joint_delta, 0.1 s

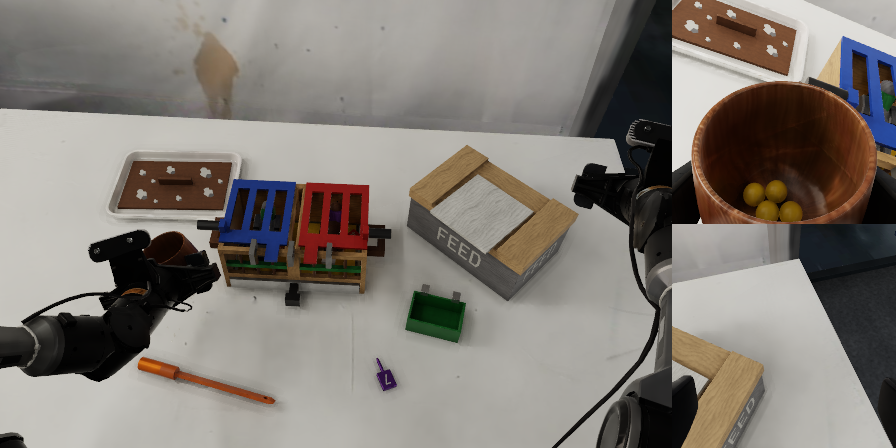R joints -25 78 -59 5 22 -5, 387 -414 268, 77 -23 -59, -29 -96 0, 98. L joints -42 78 -23 -70 -33 23, 313 201 136, 84 1 -54, 19 -95 27, 76. Camera -152 -69 821, 63 5 -77, 8 -100 0

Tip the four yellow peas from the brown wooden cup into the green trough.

R502495502492492504501 L424501479442471498459
